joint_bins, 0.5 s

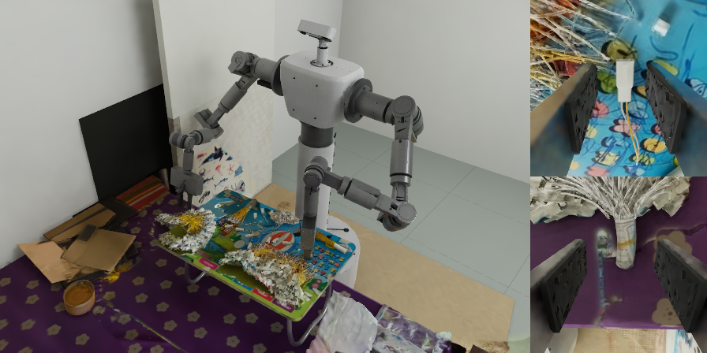R joints 117 -61 -106 -91 33 97 10, 434 -416 88, 23 2 -97, 9 -100 0, 45. L joints -138 -65 150 -107 -56 108 -9, 486 337 304, 0 0 -100, -84 -53 0, 32. Camera 1498 1049 1466, -61 -55 -56, -67 74 0

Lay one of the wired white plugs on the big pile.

128 128 128 128 128 128 128 118 123 126 126 133 128 129 122 0
